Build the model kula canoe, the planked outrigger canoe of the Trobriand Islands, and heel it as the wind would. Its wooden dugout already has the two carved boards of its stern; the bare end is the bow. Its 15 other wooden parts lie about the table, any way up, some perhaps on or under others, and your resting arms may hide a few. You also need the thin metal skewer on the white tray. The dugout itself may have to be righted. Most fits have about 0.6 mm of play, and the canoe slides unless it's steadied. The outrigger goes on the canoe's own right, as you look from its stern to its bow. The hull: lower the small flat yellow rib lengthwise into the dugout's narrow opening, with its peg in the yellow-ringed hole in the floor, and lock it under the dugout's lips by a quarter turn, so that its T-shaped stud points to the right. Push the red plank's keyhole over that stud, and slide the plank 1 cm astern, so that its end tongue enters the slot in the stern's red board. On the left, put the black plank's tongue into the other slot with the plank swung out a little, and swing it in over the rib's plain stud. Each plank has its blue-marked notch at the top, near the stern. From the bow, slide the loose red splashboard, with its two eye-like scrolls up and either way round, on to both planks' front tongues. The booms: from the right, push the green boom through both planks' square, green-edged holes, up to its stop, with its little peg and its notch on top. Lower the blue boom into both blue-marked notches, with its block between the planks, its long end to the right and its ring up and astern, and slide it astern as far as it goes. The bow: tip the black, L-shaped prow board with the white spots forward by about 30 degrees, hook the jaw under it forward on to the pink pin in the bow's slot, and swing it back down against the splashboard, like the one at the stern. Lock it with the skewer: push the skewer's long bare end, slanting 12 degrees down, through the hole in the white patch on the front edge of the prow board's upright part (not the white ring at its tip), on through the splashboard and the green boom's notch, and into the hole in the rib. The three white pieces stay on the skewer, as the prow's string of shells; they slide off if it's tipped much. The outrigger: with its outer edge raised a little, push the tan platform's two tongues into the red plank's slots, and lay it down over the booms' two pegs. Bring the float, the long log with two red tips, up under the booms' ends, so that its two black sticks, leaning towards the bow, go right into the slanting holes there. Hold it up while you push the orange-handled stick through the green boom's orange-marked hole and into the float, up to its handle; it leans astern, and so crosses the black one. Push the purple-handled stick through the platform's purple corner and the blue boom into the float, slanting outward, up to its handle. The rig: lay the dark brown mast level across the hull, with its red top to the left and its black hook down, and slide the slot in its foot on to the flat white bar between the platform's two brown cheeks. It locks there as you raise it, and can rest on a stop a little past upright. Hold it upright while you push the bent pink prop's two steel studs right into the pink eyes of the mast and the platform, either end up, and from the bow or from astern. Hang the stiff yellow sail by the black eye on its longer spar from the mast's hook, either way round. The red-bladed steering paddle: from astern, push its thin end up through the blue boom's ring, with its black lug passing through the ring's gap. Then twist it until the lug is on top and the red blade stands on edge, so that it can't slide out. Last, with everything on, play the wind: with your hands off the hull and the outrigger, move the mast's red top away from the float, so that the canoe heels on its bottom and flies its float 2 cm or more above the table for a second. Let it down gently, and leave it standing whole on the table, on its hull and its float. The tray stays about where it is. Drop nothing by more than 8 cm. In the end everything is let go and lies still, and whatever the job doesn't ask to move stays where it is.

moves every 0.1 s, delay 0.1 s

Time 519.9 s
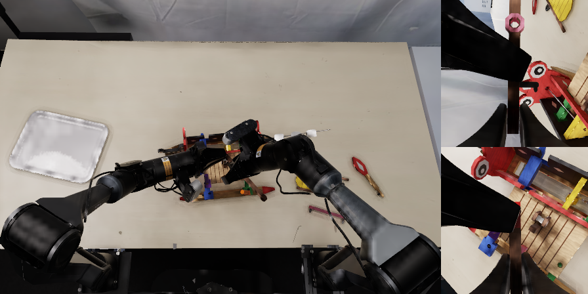C569 R515692306457589517574524563008 L512689311590530531474595484009

L500499500500500499510
hold
hold
hold
L485498496
L471495491
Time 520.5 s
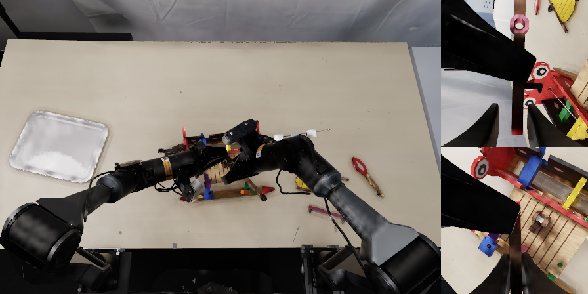C569 R515692306457589517574523563008 L511688311590529531475595484020

R499505515500505496492 L463504490496496502516
R499510529500511492492 L463514491492493504516
R499508528500511493492 L475515494493494503508
R499508532502513493492 L476519496492493504519
R498508537503514493492 L473524496491490505518
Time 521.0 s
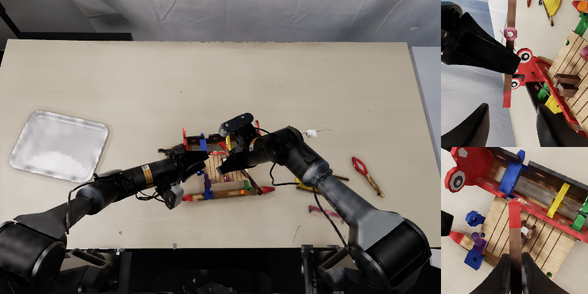C569 R515696312465592519581519556008 L499690308588533535475594475040

R498506532503513494492 L477521497492491504509
R497507535505514494492 L475523496491490505507
R496508538506515494492 L473523496490488504507
R496506534506513495492 L476521496491489504500
R495507537507514496492 L484514498494493503500
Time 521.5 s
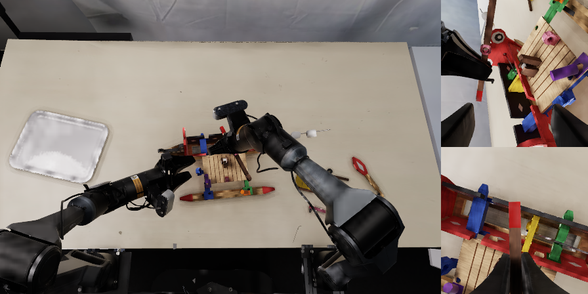C569 R513701325479594528591509540008 L490699306581541541475589461059

R493507540508514496492 L492506501497497502500
R494505534507512497492 L495503502
R495503529507511498492 L497502501
R494502527507510499492 L498502500
R493501526507509499492 L498502500
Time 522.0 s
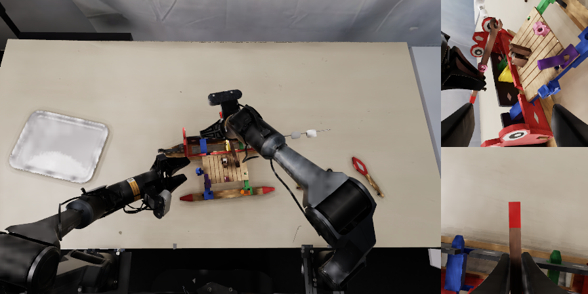C569 R511705337490592537597500525008 L487701306579543543477587456060

R494501524507508499492 L498502500
R496499516505505500492 L499502500
R496498514505504500492 L499500501
R496497514505504501492 L500500501
R495497515505504501492
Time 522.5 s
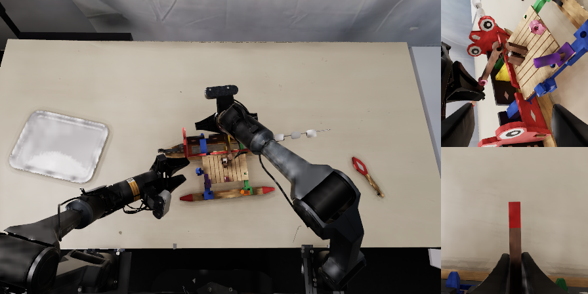C569 R509708344495590543598497517008 L487701306579544543475586456060

R497496511504503501492
R496497511504503501492
R496498510504503501492
R495498511504503500492
R496497512504504500492
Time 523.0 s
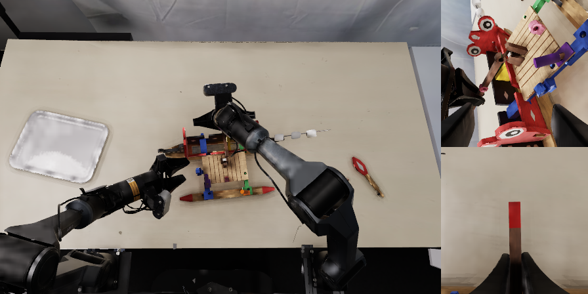C569 R508709347497589546599497513008 L487701306578544543475586456060

R497496510504503500492
R499495507503502500492
R500495504
R500495504
R500495504
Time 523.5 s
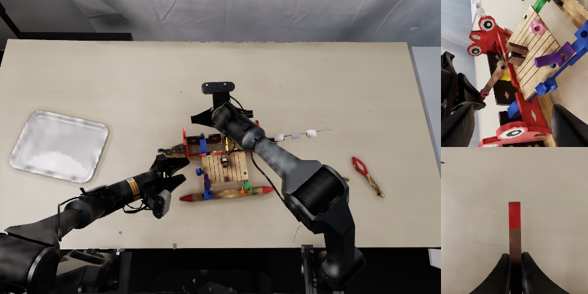C569 R507710349498588548599497511008 L487701306579544543475586456060

R500495503
R500496503
R500497502
R500498501
hold
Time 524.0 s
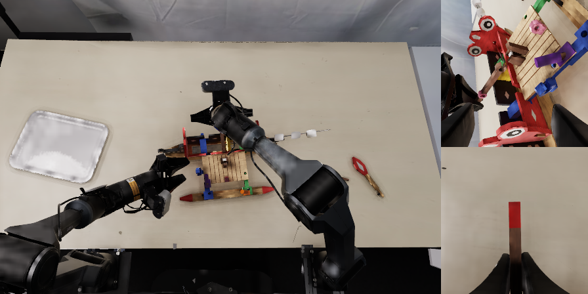C569 R507709350498587549599497510008 L487701306579544543475586456060

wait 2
R501501496
R501502494
R501503494
R501502492
R501501492
R500501493
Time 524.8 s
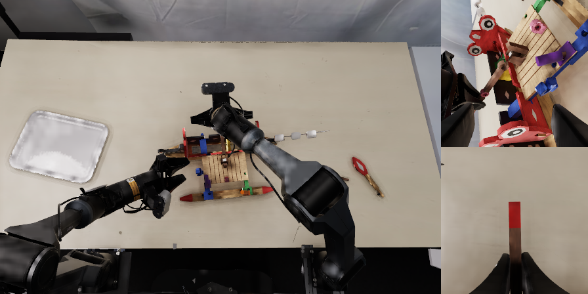C569 R507709348499587549599496510008 L487701306579544543475587456060

R499501495
R499501497
R500501497
R500501497
R500501498
